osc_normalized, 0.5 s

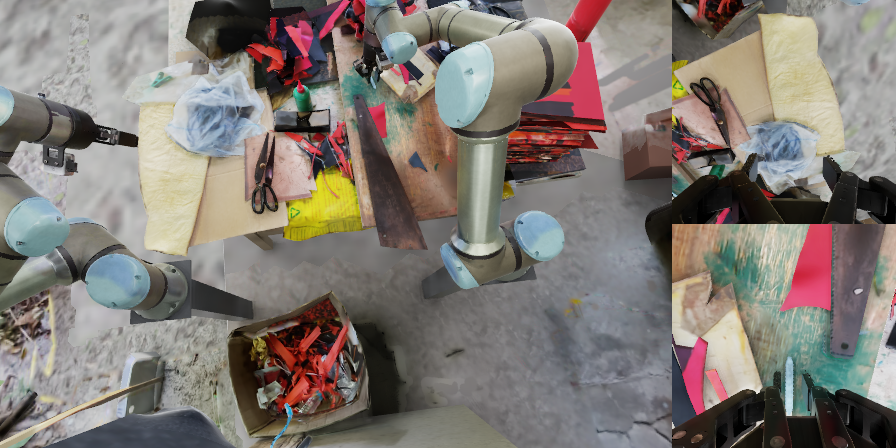R 607 -195 28, -1 0 -100, -23 97 0, 25. L 298 432 315, 35 -11 -93, 31 95 0, 71. Camera -164 -9 1043, 28 -2 -96, -11 -99 -1

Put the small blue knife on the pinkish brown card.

[0.000, -0.009, -0.017, -0.016, -0.008, -0.018, 0.44, 0.000, 0.000, 0.000, 0.000, 0.000, 0.000, -0.64]
